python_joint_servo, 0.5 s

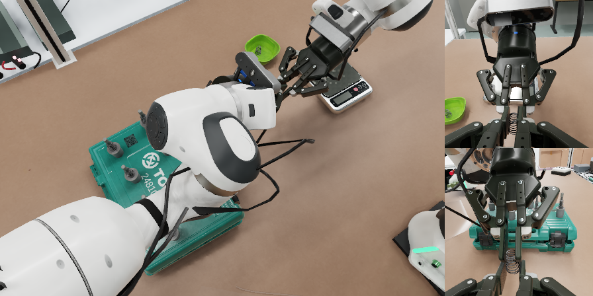R joints -12 8 6 -136 65 108 -141, 449 -335 188, -3 90 -43, 100 3 0, 22. L joints -47 62 -31 -61 -44 172 83, 449 -326 218, 3 -88 -47, -100 -3 -1, 14. Camera 152 15 810, 36 -24 -90, -53 -85 1
right.servo_j([-0.209, 0.144, 0.098, -2.380, 1.132, 1.878, -2.454])
right.gripper.move(0.022)
left.servo_j([-0.819, 1.077, -0.546, -1.071, -0.772, 2.999, 1.455])
left.gripper.move(0.014)

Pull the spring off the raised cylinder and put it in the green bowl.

right.servo_j([-0.211, 0.154, 0.096, -2.375, 1.128, 1.878, -2.459])
right.gripper.move(0.000)
left.servo_j([-0.819, 1.076, -0.547, -1.073, -0.772, 3.001, 1.454])
left.gripper.move(0.036)
